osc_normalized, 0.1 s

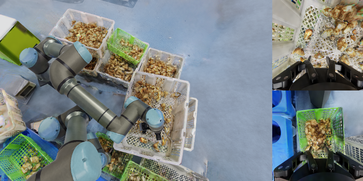R 154 -502 158, 0 0 -100, 84 54 0, 55. L 517 -506 379, 13 -12 -98, 34 94 -6, 60. Camera 348 -548 1290, 18 34 -92, 89 -46 0

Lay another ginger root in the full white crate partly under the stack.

[0.000, 0.000, 0.000, 0.000, 0.000, 0.000, -0.24, -0.002, 0.000, -0.041, 0.000, 0.000, 0.000, -0.37]
